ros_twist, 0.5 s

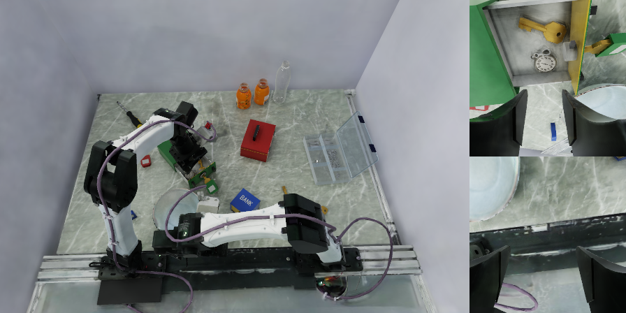R 43 77 95, 41 -6 -91, -14 -99 1, 88. L 322 154 81, 5 -18 -98, -81 -58 6, 46. Camera -175 -1 952, 52 -2 -85, -3 -100 0

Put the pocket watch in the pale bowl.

right_twist: {linear: {x: 0.001, y: 0.001, z: -0.001}, angular: {x: 0.00, y: 0.00, z: 0.00}}
right_gripper: {position: 0.088}
left_twist: {linear: {x: -0.001, y: 0.000, z: 0.001}, angular: {x: 0.01, y: 0.00, z: 0.00}}
left_gripper: {position: 0.046}
